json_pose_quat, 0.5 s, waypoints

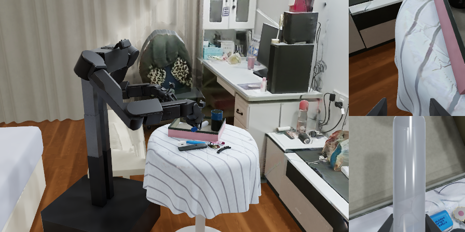R 513 16 86, 14 49 -86, 95 -30 -1, 23. L 274 342 92, 87 2 -50, 2 -100 -1, 35. Camera 993 -1662 788, -32 88 -34, 94 34 0
{"right": {"position": [0.513, 0.016, 0.086], "rotation": [0.160, -0.779, -0.571, -0.206], "gripper": 0.023}, "left": {"position": [0.274, 0.342, 0.092], "rotation": [0.007, -0.866, -0.007, -0.499], "gripper": 0.035}}

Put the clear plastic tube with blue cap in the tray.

{"right": {"position": [0.469, 0.140, 0.081], "rotation": [0.179, -0.701, -0.665, -0.187], "gripper": 0.000}, "left": {"position": [0.274, 0.342, 0.093], "rotation": [0.008, -0.866, -0.008, -0.500]}}
